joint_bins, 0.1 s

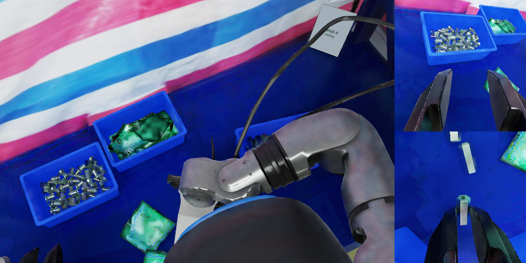R joints -77 -30 87 -14 -19 33 73, 217 -25 46, 4 -4 -100, 53 85 -1, 12. L joints 22 42 43 -37 -65 57 -17, 215 220 128, 77 -40 -50, -24 -91 35, 34. Camera 57 49 768, 36 -15 -92, -38 -92 0

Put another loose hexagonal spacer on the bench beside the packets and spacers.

129 139 131 141 127 126 126 0 128 128 128 128 128 128 128 107
